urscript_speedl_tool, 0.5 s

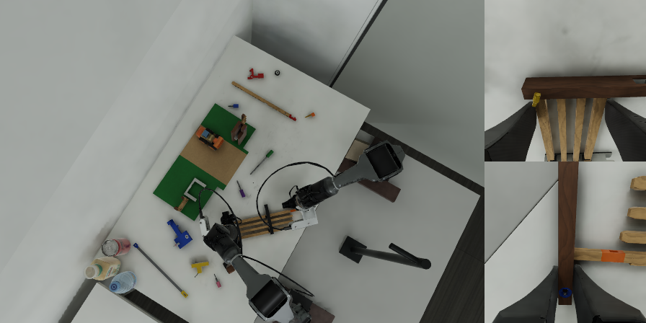R 214 1426 94, 3 100 1, -97 3 -24, 12. L -22 1419 -11, 24 97 7, -21 -2 98, 65. Camera 1440, 0 99 17, 100 0 0

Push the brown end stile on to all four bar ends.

speedl(in_tool([0.000, 0.034, 0.000, 0.00, 0.00, -0.01]), a=5) # right
rq_move(255) # right
speedl(in_tool([0.000, 0.000, 0.000, 0.00, 0.00, 0.01]), a=5) # left
rq_move(183) # left
